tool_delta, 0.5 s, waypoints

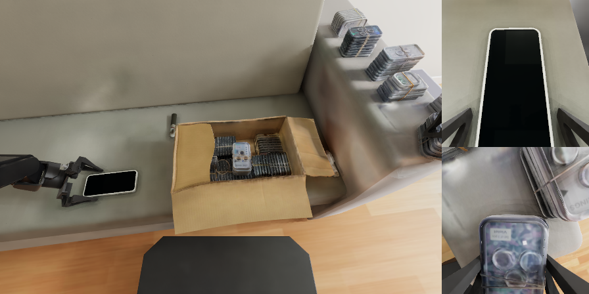R 509 370 248, 9 96 27, 96 -1 -29, 59. L -414 629 225, 69 72 9, 12 0 -99, 99. Base. Camera 644, 0 86 51, 100 0 0

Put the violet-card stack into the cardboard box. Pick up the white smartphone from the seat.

R502497501500500500460 L499499499500500500439 B500500500
